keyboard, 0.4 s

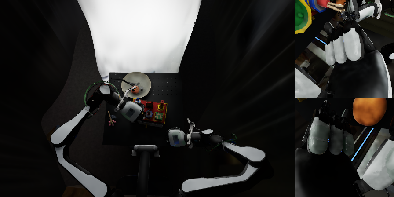R 177 1153 208, 0 100 -9, 100 0 -2, 75, tips 38 121 70, 41 23 82, 23 76 1, 39 72 -12, 53 71 -25. L -52 1035 328, 4 100 -4, 75 -5 -66, 79, tips 29 -125 78, 33 -22 88, 15 -76 10, 30 -76 -4, 44 -76 -15. Camera 1184, 1 93 37, 100 -1 0

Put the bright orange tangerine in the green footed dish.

R> a1 f3 w1 x45 thumb 2 -11 0 index 1 11 -2 L> a64 f13 s42 k8 q24 l5 x11 thumb 1 2 0 index 0 -2 0
